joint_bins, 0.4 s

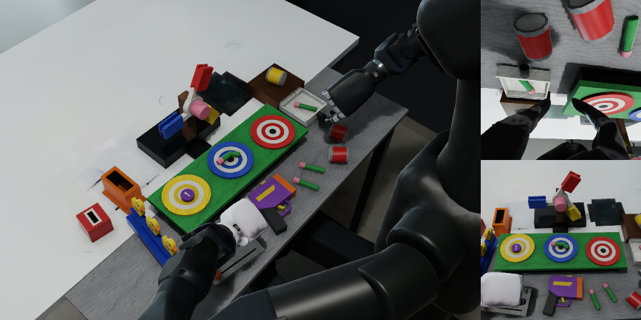R joints -74 -71 100 -14 -63 -12 -24, 391 -210 100, 56 12 -82, -21 98 0, 23, tips 12 98 168, 13 141 185, -2 93 119, -22 96 123, -41 100 123. L joints -56 67 -77 -23 61 -23 5, 323 169 53, 12 -1 -99, -14 -99 -1, 29, tips 31 105 165, 32 157 174, 30 105 106, 50 108 102, 68 113 99. Camera -67 579 1036, 43 -45 -78, -72 -70 0

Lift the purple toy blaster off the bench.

119 129 143 129 130 137 123 82 128 128 128 128 128 128 128 128 128 128 128 128 128 128 128 99 108 99 136 106 129 126 111 128 126 128 128 130 128 128 128 128 128 128 128 128 128 128
